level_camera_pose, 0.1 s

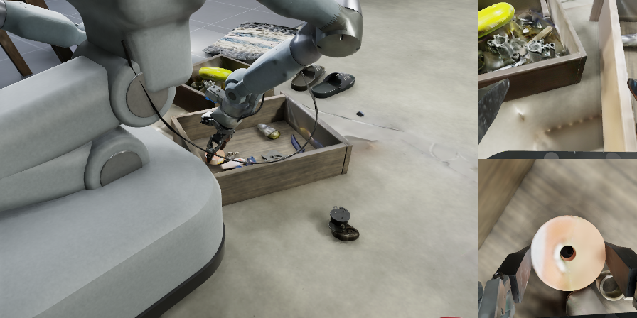R -83 746 1049, -30 94 17, 50 0 86, 64. L -223 551 1266, 72 57 40, 49 -1 -87, 101. Camera 775, 0 59 81, 100 0 0
R479687512470594517550500586064 L444638567572557540549499413101

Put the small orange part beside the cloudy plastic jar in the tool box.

R480679513470594518551500586040
